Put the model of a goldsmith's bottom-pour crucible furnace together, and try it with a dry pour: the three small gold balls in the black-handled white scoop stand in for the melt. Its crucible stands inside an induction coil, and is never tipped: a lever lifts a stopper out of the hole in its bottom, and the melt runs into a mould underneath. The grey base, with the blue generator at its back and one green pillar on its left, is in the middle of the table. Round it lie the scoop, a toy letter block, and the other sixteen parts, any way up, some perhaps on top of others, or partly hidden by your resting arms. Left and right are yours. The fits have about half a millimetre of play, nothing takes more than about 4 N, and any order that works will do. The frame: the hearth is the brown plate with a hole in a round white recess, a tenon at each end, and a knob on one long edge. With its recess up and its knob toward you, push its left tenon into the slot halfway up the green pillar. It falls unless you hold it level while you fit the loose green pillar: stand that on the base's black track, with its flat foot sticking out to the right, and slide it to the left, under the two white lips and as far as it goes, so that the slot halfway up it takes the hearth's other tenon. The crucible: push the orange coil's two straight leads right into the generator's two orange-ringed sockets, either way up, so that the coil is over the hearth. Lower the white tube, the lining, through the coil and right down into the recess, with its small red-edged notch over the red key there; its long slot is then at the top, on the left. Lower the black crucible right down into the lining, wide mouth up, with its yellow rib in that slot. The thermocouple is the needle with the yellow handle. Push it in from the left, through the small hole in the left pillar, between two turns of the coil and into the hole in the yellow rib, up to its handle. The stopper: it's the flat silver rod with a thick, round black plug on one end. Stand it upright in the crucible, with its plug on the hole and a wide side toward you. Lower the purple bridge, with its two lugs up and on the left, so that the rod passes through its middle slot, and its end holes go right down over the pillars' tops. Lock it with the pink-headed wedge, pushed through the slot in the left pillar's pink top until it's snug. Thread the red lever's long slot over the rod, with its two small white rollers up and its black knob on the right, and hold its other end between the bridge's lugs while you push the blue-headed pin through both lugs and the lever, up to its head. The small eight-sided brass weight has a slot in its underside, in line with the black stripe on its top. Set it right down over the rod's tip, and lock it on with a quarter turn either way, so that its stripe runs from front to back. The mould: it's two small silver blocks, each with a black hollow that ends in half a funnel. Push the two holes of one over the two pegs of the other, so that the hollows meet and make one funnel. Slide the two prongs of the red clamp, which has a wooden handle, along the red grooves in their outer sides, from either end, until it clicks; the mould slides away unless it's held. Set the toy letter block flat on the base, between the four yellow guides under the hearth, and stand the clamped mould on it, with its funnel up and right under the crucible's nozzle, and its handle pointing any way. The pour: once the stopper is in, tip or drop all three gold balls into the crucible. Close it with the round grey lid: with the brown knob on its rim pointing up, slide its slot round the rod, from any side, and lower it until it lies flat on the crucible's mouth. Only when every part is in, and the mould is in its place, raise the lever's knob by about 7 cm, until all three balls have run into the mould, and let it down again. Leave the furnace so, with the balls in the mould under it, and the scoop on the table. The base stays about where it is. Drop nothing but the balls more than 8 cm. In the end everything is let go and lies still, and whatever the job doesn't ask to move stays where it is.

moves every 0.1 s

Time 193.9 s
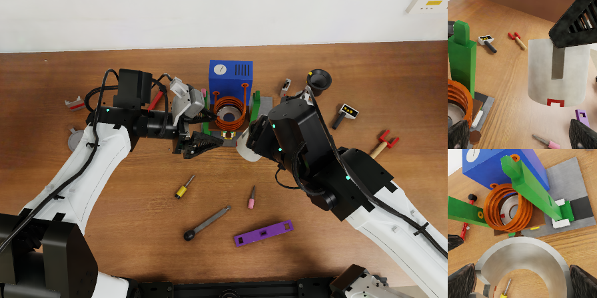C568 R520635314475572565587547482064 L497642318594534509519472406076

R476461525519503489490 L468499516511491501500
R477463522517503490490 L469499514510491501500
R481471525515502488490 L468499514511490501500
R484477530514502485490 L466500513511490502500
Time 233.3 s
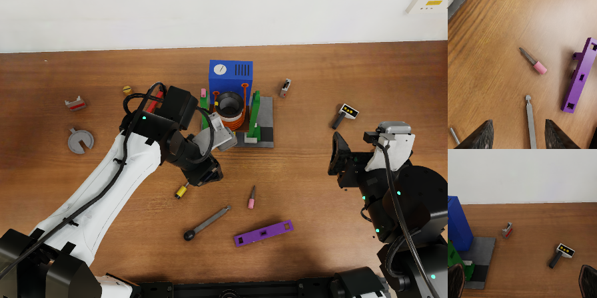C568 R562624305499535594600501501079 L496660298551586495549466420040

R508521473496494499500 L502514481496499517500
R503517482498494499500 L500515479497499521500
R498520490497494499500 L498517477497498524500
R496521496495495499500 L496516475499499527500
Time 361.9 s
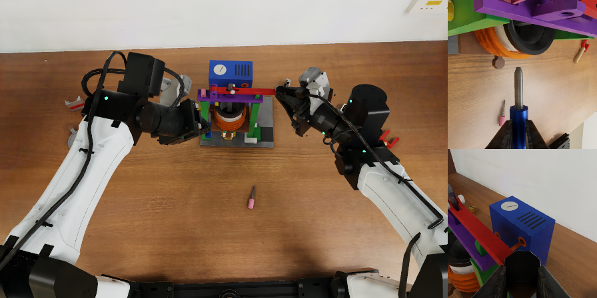C568 R531637338432526569571500570021 L491644319564574522575434502012

L509474506505500491490
L507476509506501493490
L505477511507501494490
L504477514507501495490
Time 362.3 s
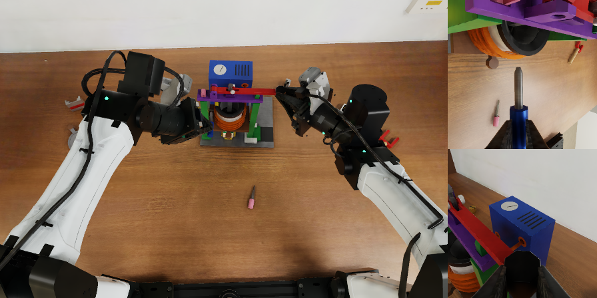C568 R531637338432526569571500570021 L492643319566572522573432504012

L503478515507501495490
L503477515507501495490
L503473514509501495490
L503470513510501495490
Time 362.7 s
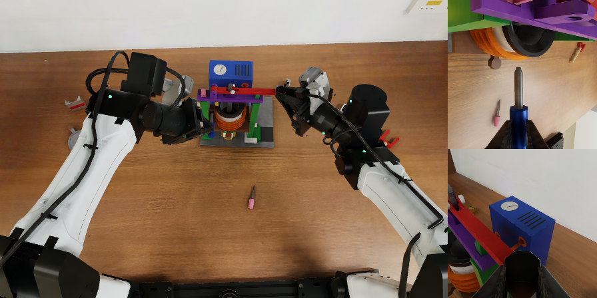C568 R531637338432526569571500570021 L492645319566573520574432505012

L503470513510501495490
L503470513510501495490
L503470513509501495490
L502474511508501496490
L501483507506501498490
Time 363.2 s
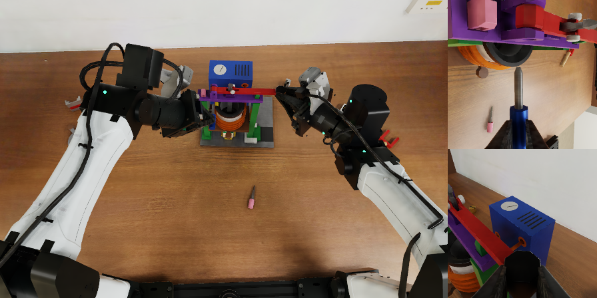C568 R531637338432526569571500570021 L493639322568569524571430501012

L500492503503501499490
L500496501
L500497501
hold
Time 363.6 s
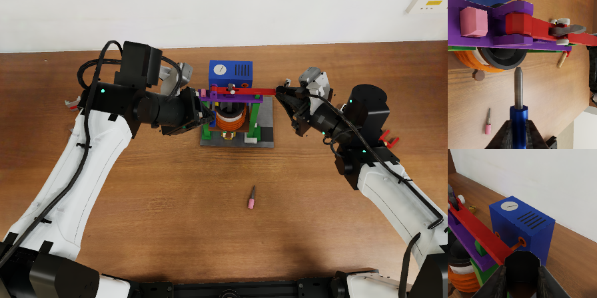C568 R531637338432526569571500570021 L493638323569568525570429499012

hold
hold
hold
hold
R501500501501500500490 L499500502
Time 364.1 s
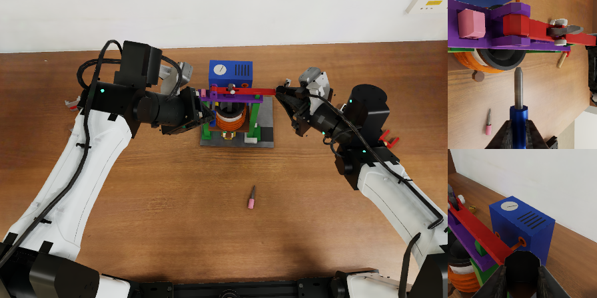C568 R531637339432526569571499570021 L493637323569568525571429498012

L499500505
L499500508500499500490
L500503509
L500506506
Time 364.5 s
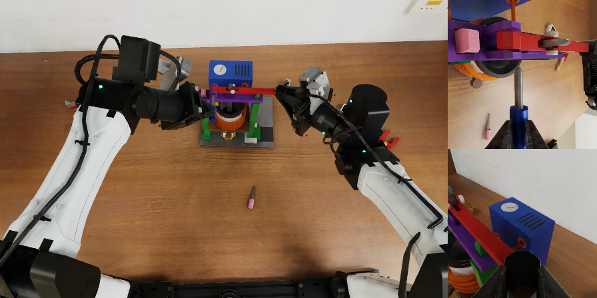C568 R530637339432525569571499571021 L493636325569567527570429497012

L500506503
L499506501
L499505501
L500505501
L500505500
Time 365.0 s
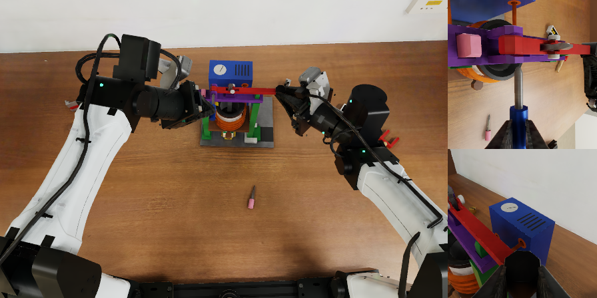C568 R530637339432525569571499571021 L493636326569567527570429497012

L500505500
L500504500
L500503499
L500502499
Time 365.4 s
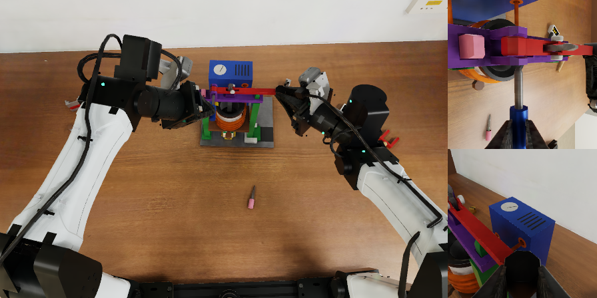C568 R530637339432525569571499571021 L493637326569568526570429498012

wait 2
L500501502
L500501505
L500501508
L500499510
L499498508
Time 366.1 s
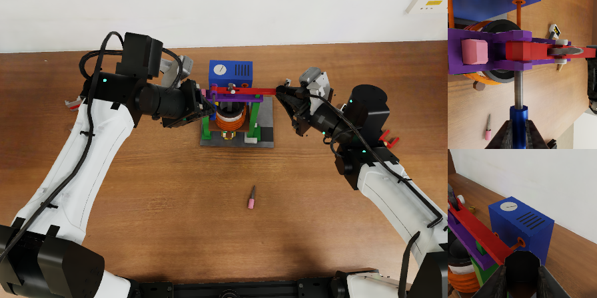C568 R531637339432525569571499570021 L493637327569568525570429499012

L499499506
L500499505
L500500504
L500500504
L500500504
L500500504
L500500503
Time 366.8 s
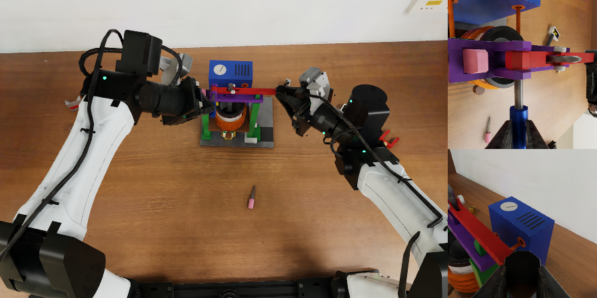C568 R531637339432525569571499571021 L493637328569568525570429499012

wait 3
L500500502
L500500504
L500500507
L500500509
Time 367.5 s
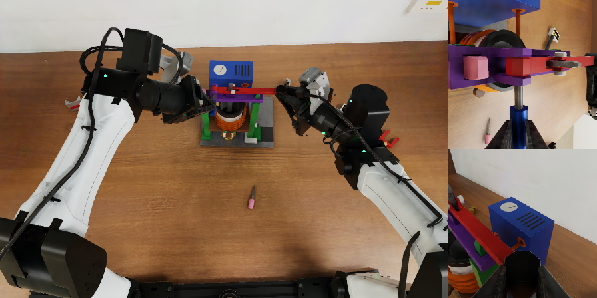C568 R531637339432525569571499571021 L493637330569568525570429499012

L500500509
L500500507501500501490
L500500506
L500499506
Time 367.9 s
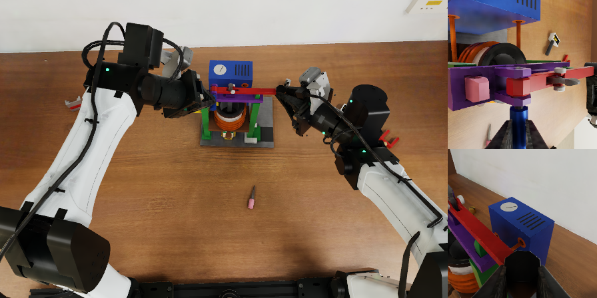C568 R531637339432525569571499571021 L493637333569568526571429499012

L500500505
L500500504
L500500503
L500500502
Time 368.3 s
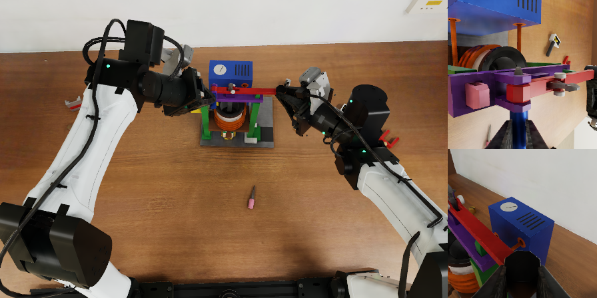C568 R531637339432525569571499570021 L493637334568568526571429500012

L500500502
L500500502
L500500502
L500500502
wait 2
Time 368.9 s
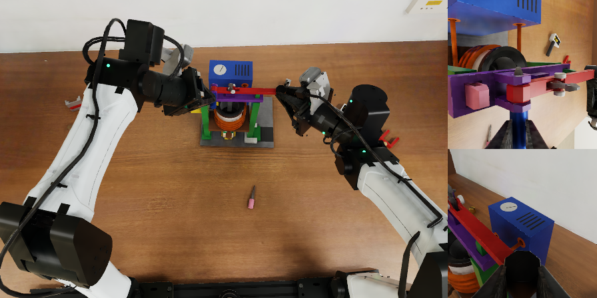C568 R531637339432525569571499570021 L493637334568568526571429499012

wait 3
R500500500501500501522
R500500500501500501522
R500500500500500501518
hold
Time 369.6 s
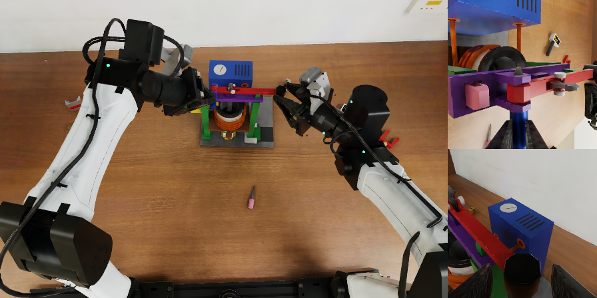C568 R531637339432524569571498570042 L493637334568568526571429499012

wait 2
L500500501501500500522
L500500501501500500522
L499500500501500500516
L499500496
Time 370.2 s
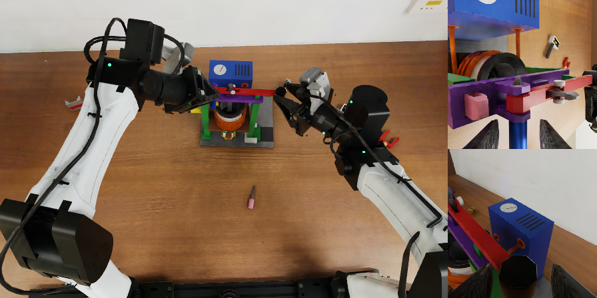C568 R531637339432524569571499570042 L494638335569568527571429497033

L499499496
L499499496
L499499496
L499499497
L499499497
L499499497
L499499497
L499499497
L499499497
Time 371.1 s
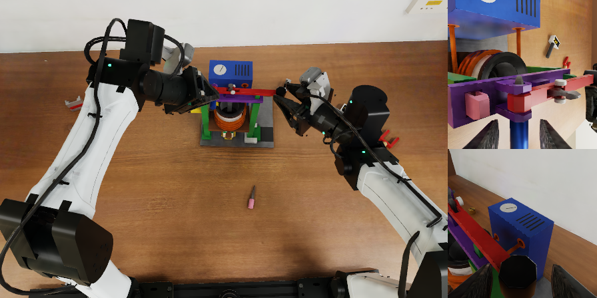C568 R531637339432524569571499570042 L493638335569568527571429498033

L499499498
L499498498
hold
hold
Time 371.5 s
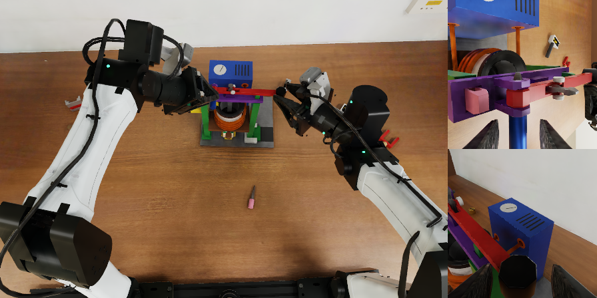C568 R531637339432524569571499570042 L493637334569568527571429497033

hold
hold
R503500497 L498499499
R505499494 L496497499
R512495487 L495494498
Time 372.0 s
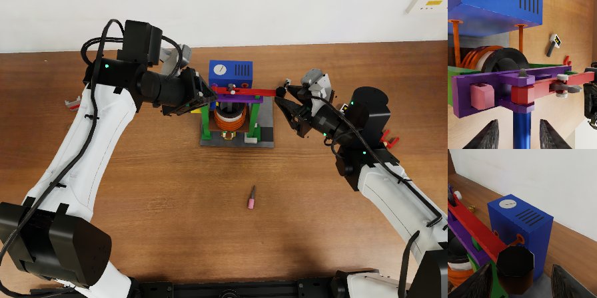C568 R532639338432525569571501570042 L492638334568568526571430499033

R517489479502499499500 L495491498
R518483477503499499500 L497490500
R514479478505498499500 L499491501
R505484485505497499500 L501491502503502499500
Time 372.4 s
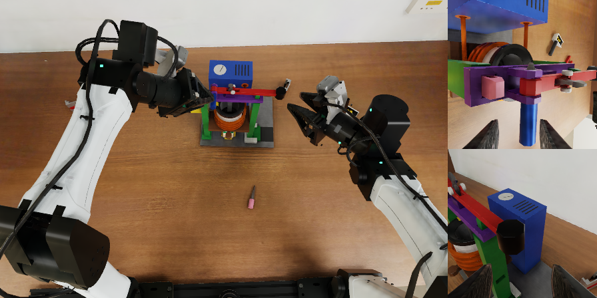C568 R539637333433526570572502569042 L491637333568569526571430502033

R500489490504497498500 L502491502503502499500
R498492494503498498500 L497487501504502499500
R499492495504499498500 L493482501504502499500
R499490496504499499500 L484482504505501501500
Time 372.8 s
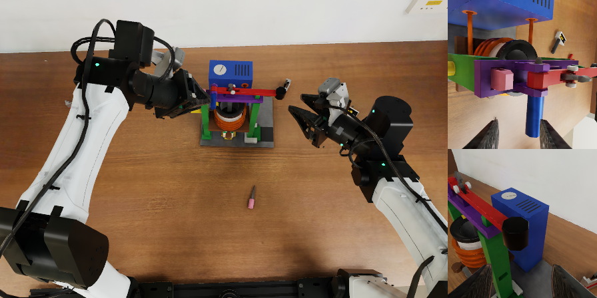C568 R539637332432526569571502570042 L488637332567570525572431503033

R499491496504499499500 L479482510507500503500
R499491497504499499500 L477495519508498506520
R500494498 L477507527508497509520
R500497499 L478518530506496511510
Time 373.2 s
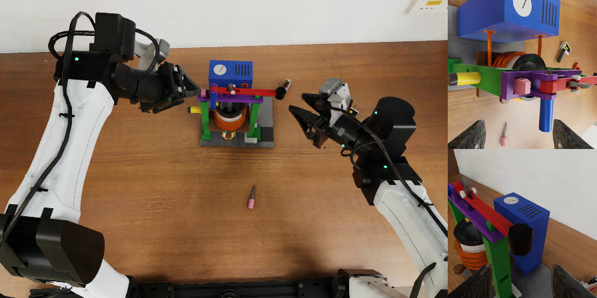C568 R538634331432524569571499571042 L481634335562572531575434502052

L476526534505495513500
L474534536503494514500
L472538536502494514500
L480528527502496511500
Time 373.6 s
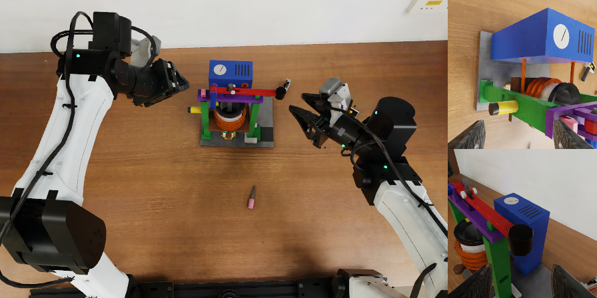C568 R538634331432524569571499571042 L473642343551577537582443505053

L479527526502496511500
L476527528503495512500
L471534532502494514500
L477531525500496511500
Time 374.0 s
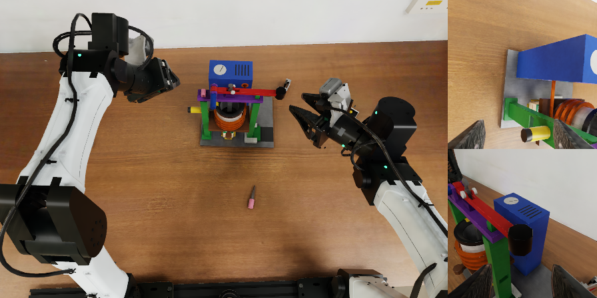C568 R538634331432524569571499571042 L466648350541581542587452508053

L476531524500496511500
L474529526501495512500
L468532529502494514500
L476528522500495511500
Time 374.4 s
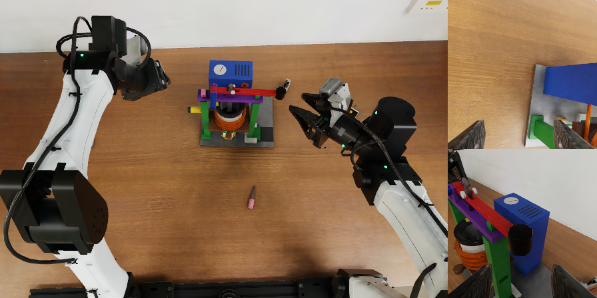C568 R538634331432524569571499571042 L458655355530584545591461513053

L474529521500495512500
L471529522500495513500
L465534525500494515500
L473530519499495512500
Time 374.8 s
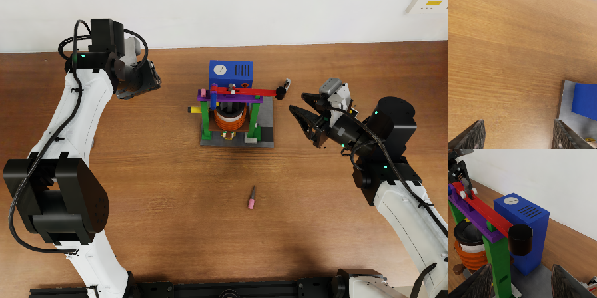C568 R538634331432524569571499571042 L450661360519586547594470518053

L471530518499495512500
L469529519500495513500
L463534521500494515500
L471530516499495512500
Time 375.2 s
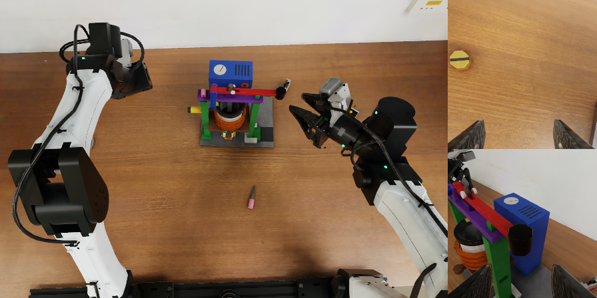C568 R538634331432524569571499571042 L441667364507587549595480523053

L471531514498495513500
L470530514498494513500
L467532514498494513500
L471530512498495512500
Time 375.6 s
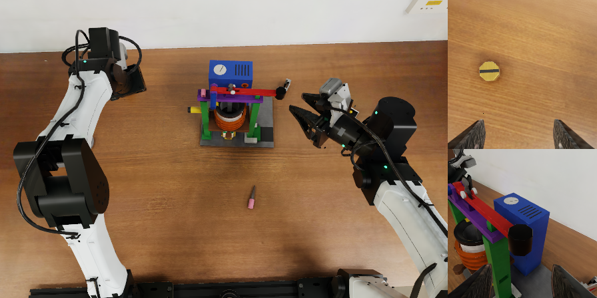C568 R538634331432524569571499571042 L433673366495587548595490528053

L476527512498496510500
L482525512498497508500
L486525512498498506500
L487524511499498505500
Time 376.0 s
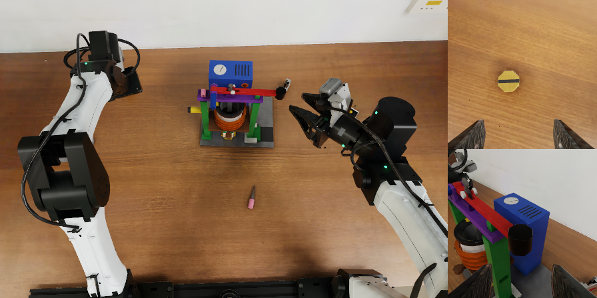C568 R538634331432524569571499571042 L429678368488587547595496531053

L488522510499499505500
L490520509499499505500
L492521509498499504500
L494522510498500503500
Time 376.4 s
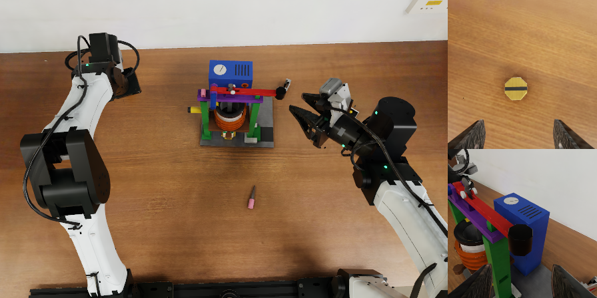C568 R538634331432524569571499571042 L427680369486587547595498532053

L495522510
L495520509
L496516508
L496514507
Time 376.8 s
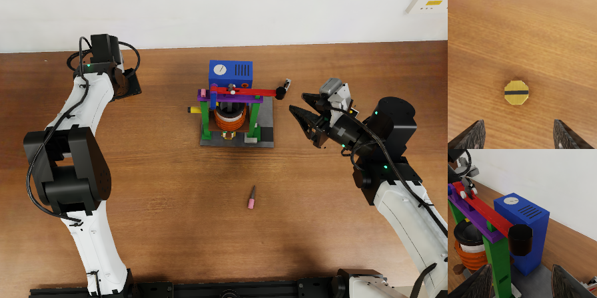C568 R538634331432524569571499571042 L426682370486587547595498532053

L496513507
L496513506
L496513506
L497512503
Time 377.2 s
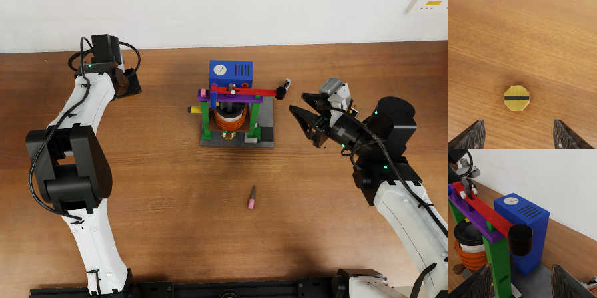C568 R538634331432524569571499571042 L426684371485587547595499532053

L498508502
L499502502
L500499502
hold
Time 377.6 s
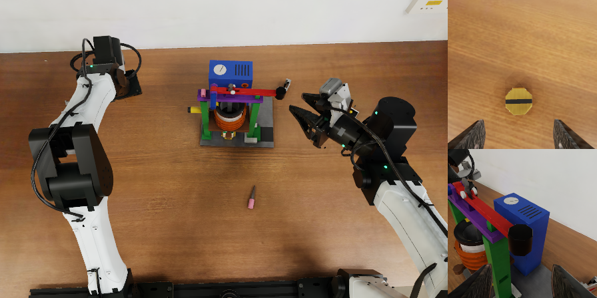C568 R538634331432524569571499571042 L425685372484587546595500532053

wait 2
L499503502
L498507504501499500500
L497512507
L497516506
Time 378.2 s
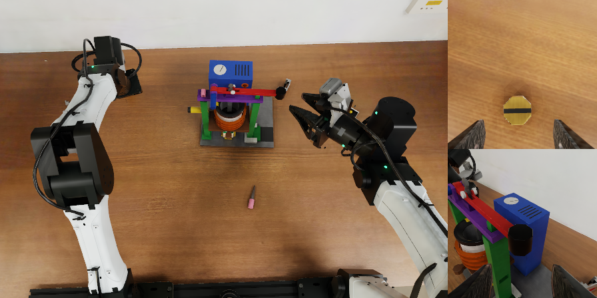C568 R538634331432524569571499571042 L425687374484586548595500532053

L497517505
L497513504
L497509504
L497507504
